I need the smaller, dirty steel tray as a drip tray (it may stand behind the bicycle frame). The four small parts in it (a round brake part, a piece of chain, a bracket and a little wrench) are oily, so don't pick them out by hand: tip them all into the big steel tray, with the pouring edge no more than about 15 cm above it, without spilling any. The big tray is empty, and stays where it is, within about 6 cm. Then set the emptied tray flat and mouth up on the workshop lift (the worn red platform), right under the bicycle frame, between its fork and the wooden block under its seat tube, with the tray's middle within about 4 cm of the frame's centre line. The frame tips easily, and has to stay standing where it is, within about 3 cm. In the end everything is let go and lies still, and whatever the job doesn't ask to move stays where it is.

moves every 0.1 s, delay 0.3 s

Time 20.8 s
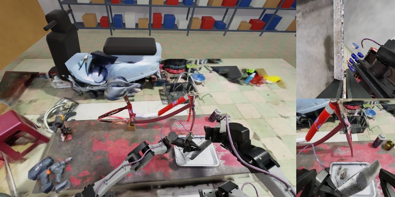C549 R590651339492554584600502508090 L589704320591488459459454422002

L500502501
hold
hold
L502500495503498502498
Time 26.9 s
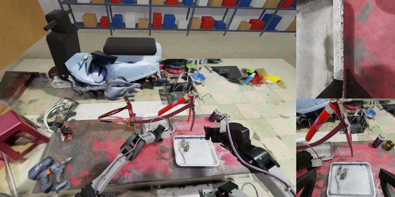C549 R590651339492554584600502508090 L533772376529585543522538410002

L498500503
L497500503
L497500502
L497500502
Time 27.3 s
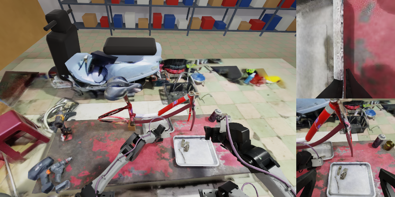C549 R590651339492554584600502508090 L533772377529585543522538410002

L498500501
hold
hold
hold
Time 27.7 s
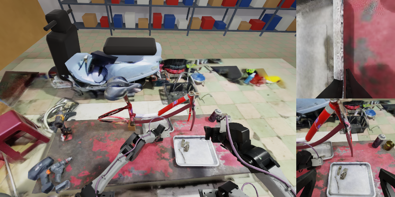C549 R590651339492554584600502508090 L532772377528586543523538410002

hold
L500500499500500499521
L500500500500500499521
L500500499500500500516
L499502497
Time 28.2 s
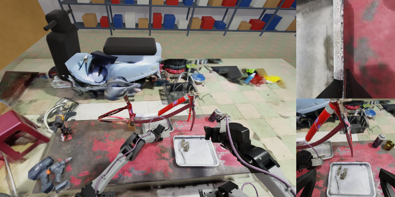C549 R590651339492554584600502508090 L532772378528586543524538410004

L499503496
L499503496
L498500494498501501510
L496497492498501501510
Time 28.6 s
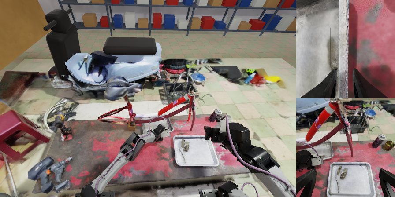C549 R590651339492554584600502508090 L533772379529585545525539411022

L494492489498501501521
L494484488499500500516
L497472491500500499510
L499470492
L500465492502501497500
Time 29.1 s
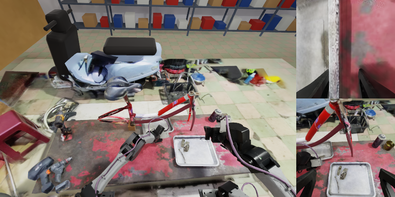C549 R590651339492554584600502508090 L530774376527586543524537410042

L500463491502501497500
L498460487502501497500
L498457487503501497500
L498460487503501498500
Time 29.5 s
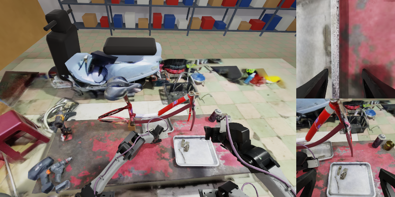C549 R590651339492554584600502508090 L527768372526587542524536410048

L499462489503501498500
L502473493502501498500
L503483494
L505491496
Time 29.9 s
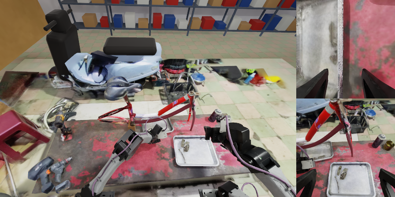C549 R590651339492554584600502508090 L524758368526587542525536410048

L504494495
L504494495
L504494495
L504494495
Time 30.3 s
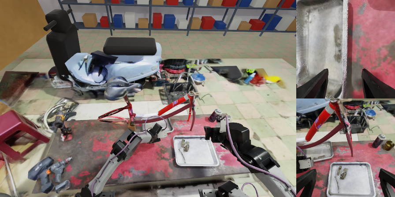C549 R590651339492554584600502508090 L523755368527586543525537411048

L503493497
L502493500
L501496502
hold
hold
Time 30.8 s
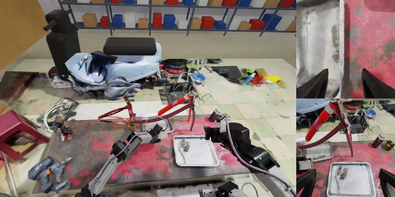C549 R590651339492554584600502508090 L524754367527586543524537410048

hold
hold
hold
hold
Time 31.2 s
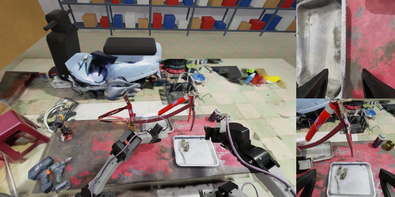C549 R590651339492554584600502508090 L525753367528586543525537411048

hold
hold
hold
hold
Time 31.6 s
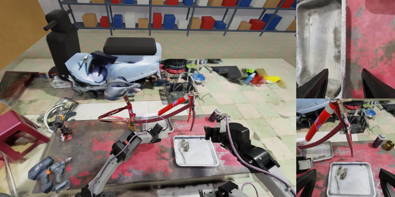C549 R590651339492554584600502508090 L525753367528586543525537411048

hold
hold
hold
hold
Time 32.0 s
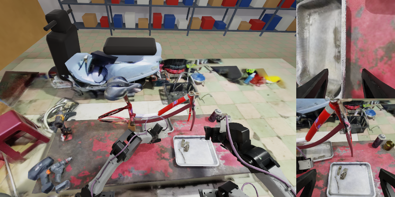C549 R590651339492554584600502508090 L525753367528586543525537411048

hold
hold
hold
hold
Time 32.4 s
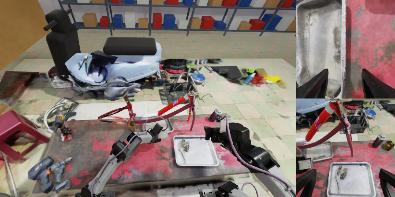C549 R590651339492554584600502508090 L525753367528586543525537411048

done
